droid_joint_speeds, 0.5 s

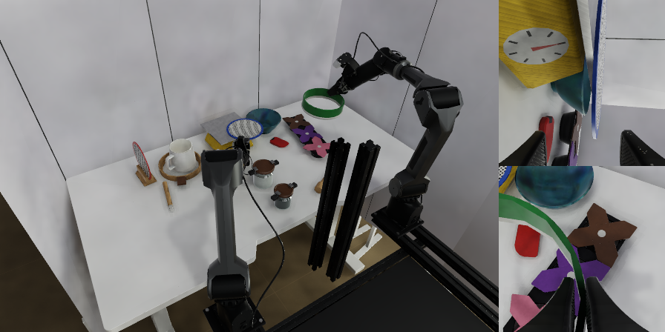R joints -20 85 -75 36 54 -57, 398 -335 232, 64 29 -71, 41 -91 0, 6. L joints -28 124 -63 23 -51 -102, 457 -15 79, 68 -71 -15, 12 -9 99, 43. Camera -393 497 848, 64 -40 -66, -53 -85 0

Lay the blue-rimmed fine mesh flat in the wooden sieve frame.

[0.00, 0.00, 0.00, 0.00, 0.00, 0.00, 1.00, -0.01, 0.00, 0.00, -0.02, 0.00, 0.00, 0.58]
